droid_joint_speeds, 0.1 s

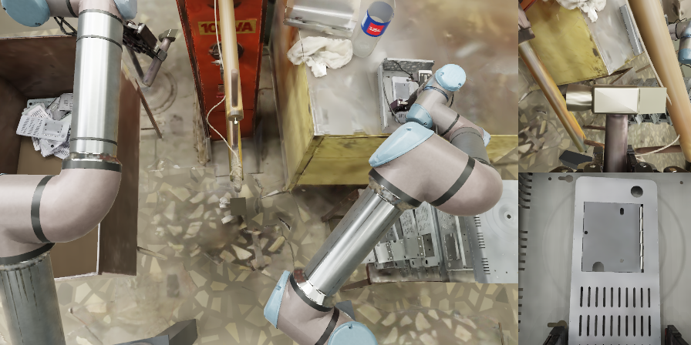R joints 44 -33 73 -138 -88 146, 658 -715 5, 12 -6 -99, -19 -98 4, 87. L joints 81 -36 26 -60 -134 -143, 742 82 376, -36 -63 -69, -45 -52 72, 22. Camera 179 -32 1147, 28 -10 -95, -17 -98 5

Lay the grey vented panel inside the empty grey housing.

[0.00, -0.07, 0.01, 0.07, 0.00, 0.00, 0.00, 0.00, 0.00, 0.00, 0.00, 0.00, 0.00, 1.00]
